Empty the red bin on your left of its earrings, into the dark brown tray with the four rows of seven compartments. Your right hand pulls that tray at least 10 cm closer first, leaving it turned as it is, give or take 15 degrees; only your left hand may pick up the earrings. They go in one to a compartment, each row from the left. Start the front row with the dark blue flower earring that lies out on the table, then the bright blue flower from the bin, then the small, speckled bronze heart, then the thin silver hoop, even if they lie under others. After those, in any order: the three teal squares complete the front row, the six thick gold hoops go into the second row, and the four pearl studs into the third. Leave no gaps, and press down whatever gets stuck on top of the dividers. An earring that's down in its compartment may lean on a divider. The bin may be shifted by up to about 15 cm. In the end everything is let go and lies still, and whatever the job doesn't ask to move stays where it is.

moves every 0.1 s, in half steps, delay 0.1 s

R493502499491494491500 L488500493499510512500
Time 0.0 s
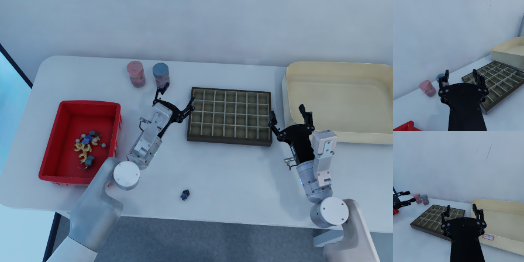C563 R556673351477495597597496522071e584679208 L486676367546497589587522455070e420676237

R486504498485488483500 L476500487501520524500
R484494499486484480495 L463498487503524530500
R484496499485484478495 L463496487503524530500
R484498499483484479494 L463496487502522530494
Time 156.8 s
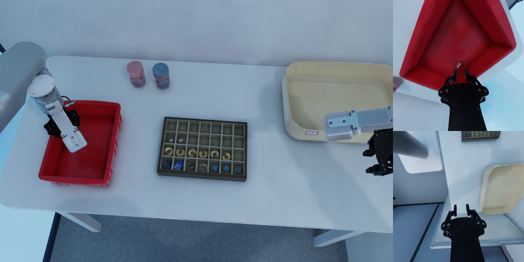C563 R587649306500600500507500600030e617572234 L409699347494600495421492439023e401605277

L501546497494500505500
L501536497
L498528496
L500522496
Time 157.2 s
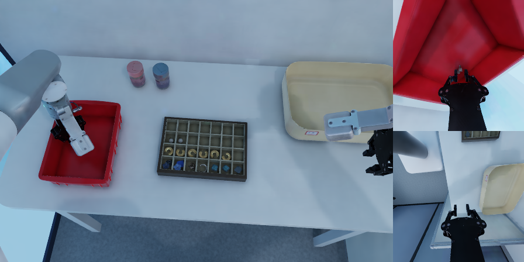C563 R587649306500600500507500600030e617572234 L409707347491599493421488439021e405609280

L498518496
L499516498
L499514498
L500514500
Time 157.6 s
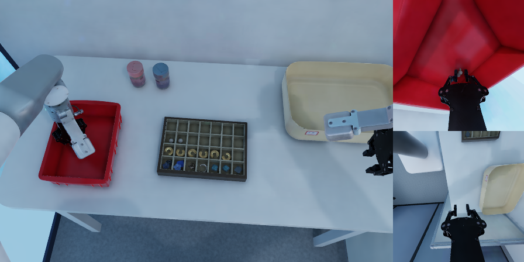C563 R587649306500600500507500600030e617572234 L408710346491599492421488440021e406610281

L500512500
L501510497
L501506497500502500495
L502504499500502500495
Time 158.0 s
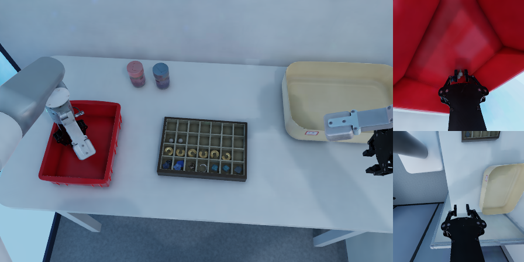C563 R587649306500600500507500600030e617572234 L408712346491599492421488440020e406611281

L501504497500500500492
L499504498500500500493
L499504498500500500494
L499502498500500500495
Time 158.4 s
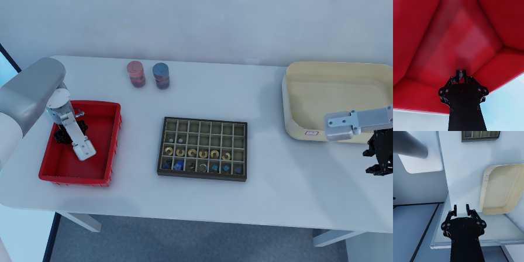C563 R587649306500600500507500600030e617572234 L408712346491599493421488440012e406611281

L500490500500500500495
L500476500500500500495
L505448502503500496506
L511426504507500492500
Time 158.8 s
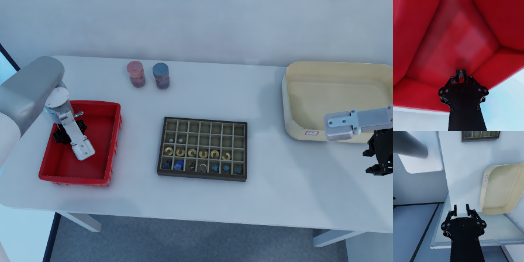C563 R587649306500600500507500600030e617572234 L408709345491599492421488440011e405610280

L516418506509500491500
L521420506509498491500
L527426505509500491500
L527432505511500490500
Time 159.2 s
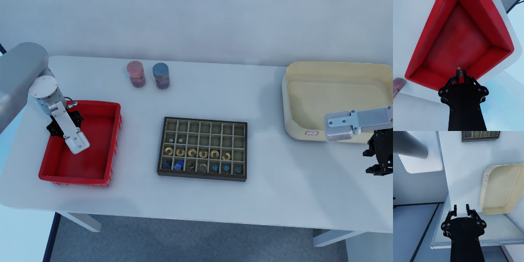C563 R587649306500600500507500600030e617572234 L412695345496600496421495440011e400603275

L518458505505500493500
L506482504e501482497
L502496504e505488502
L500494504
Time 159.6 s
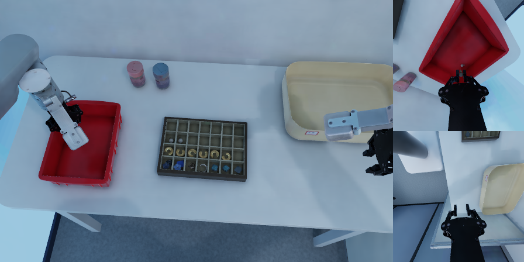C563 R587649306500600500507500600030e617572234 L414689345500600499421500439011e398599272

L502496504
L502496504
L501496502
hold
hold
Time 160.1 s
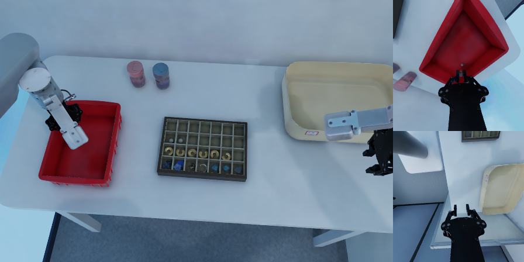C563 R587649306500600500507500600030e617572234 L414688346500600499420500439011e398599273

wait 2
L514502506501502502500e507500505
L555506522502508504500e528502526
L614514538503518505500e559506553
L670524542501526506500e590514570
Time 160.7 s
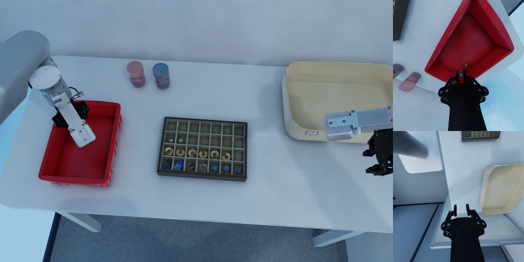C563 R587649306500600500507500600030e617572234 L421688349498600501418499442011e403599276

L713536530499530503500e613524576
L740546507498532501500e627534569
L746550480498530496500e629540555
L728548457497528495500e619540538
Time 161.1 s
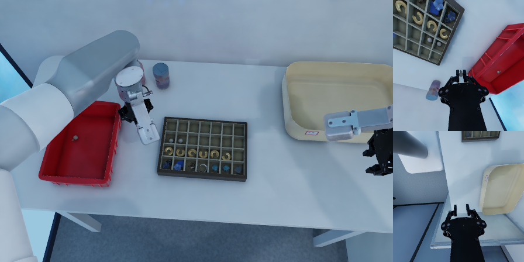C563 R587649306500600500507500600030e617572234 L463695354497600502409498459011e423603289

L681540451496522495500e598536523
L615526462496514497500e563524511
L548512483e527512505
L510504497
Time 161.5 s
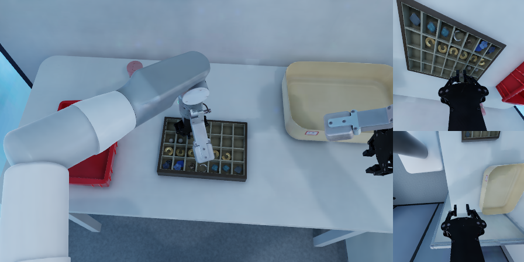C563 R587649306500600500507500600030e617572234 L495701346500600500404500472011e440609294

hold
hold
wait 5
L498510501
L498520501
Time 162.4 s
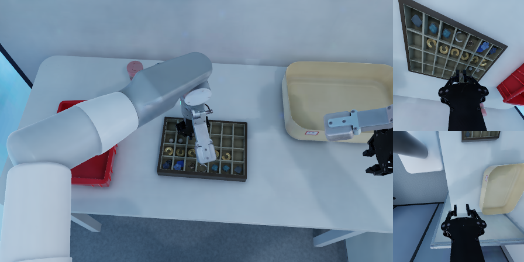C563 R587649306500600500507500600030e617572234 L495701346500600500404500472011e441610294

L500522500
L499518498
L499514498e512490501
L499514498e513486500
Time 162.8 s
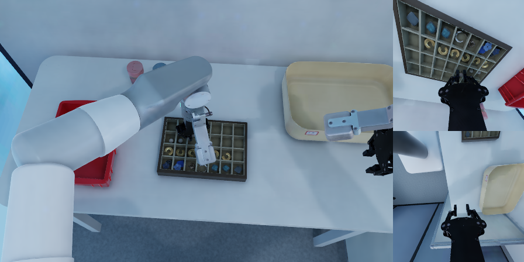C563 R587649306500600500507500600030e617572234 L495705346500600500404500471011e442611294

L495504504501500502514
L499500503500500500511
L499498503500500500507
hold
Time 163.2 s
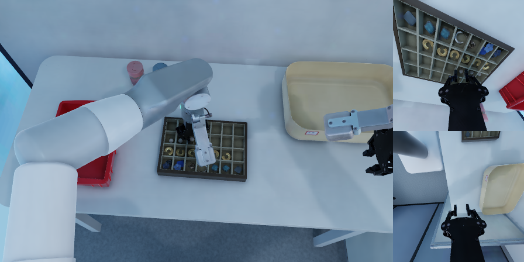C563 R587649306500600500507500600030e617572234 L495706346500600500404500471021e443610294

L498480501
L497462499
L488440503e488450495
L480430505e483438493
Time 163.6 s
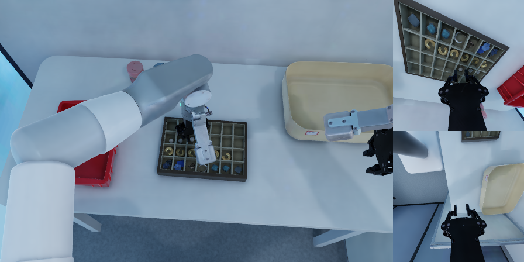C563 R587649306500600500507500600030e617572234 L495702346500600499404500471021e443607294

L480452510
L492480506
hold
hold
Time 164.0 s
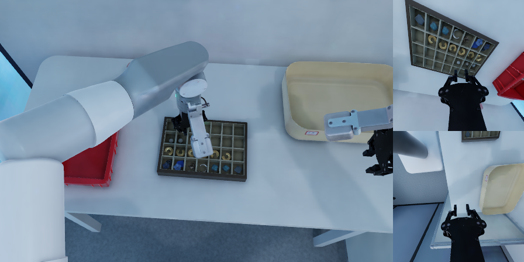C563 R587649306500600500507500600030e617572234 L493694347500600500404500471021e441600293

hold
L485498505500494500500e493498499
L451496522502476499500e476492496
L400490542504450500500e453484490
L355484553504426500500e434478483
L318480551504410500500e419476475
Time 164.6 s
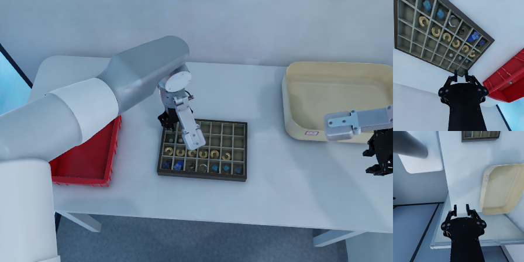C563 R587649306500600500507500600030e617572234 L480693351500600501414501448021e435598292

L289480541505402502500e411476468
L276480520503396501500e406478459
L284482499502398499500e411482455
L303488479499406498500e419486453
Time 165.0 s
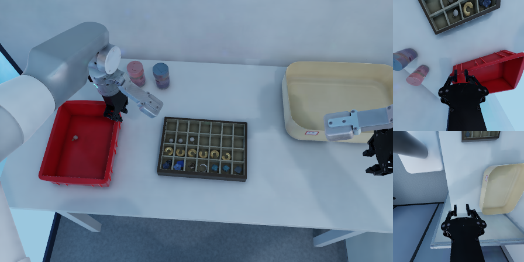C563 R587649306500600500507500600030e617572234 L440690357499600502469502405021e419594286

L334492465498418496500e433490455
L376496465497436499500e448494463
L424498477497462499500e471498476
L472500489499486498500e488498490
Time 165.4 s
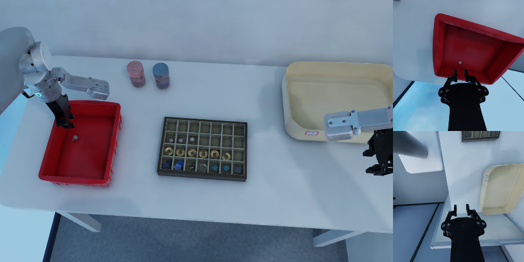C563 R587649306500600500507500600030e617572234 L410689351500600500522500402021e406592278

L490498498
hold
hold
hold
